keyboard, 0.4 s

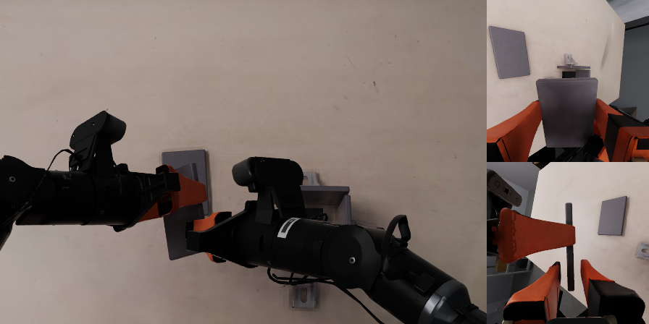R -45 702 189, -72 64 27, 69 69 22, 28. L -85 715 232, 70 69 21, 70 -71 2, 69. Camera 899, 0 93 37, 100 0 0

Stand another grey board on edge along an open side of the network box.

R> a3 f2 x1 L> x41
